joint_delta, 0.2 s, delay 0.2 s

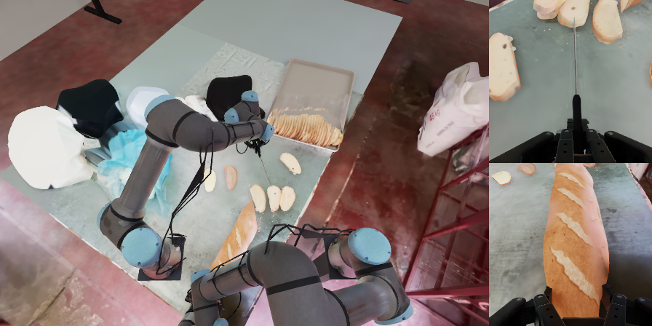R joints 192 -44 97 -123 -119 319, -117 177 27, 54 -20 -82, -48 -87 -11, 66. L joints 51 -37 78 -119 -109 -55, 556 -30 29, -36 -12 -93, -31 95 0, 13. Camera -170 15 1193, 49 2 -87, 0 -100 -2

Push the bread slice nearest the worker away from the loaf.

R500500500500500500501 L463439581480501505487
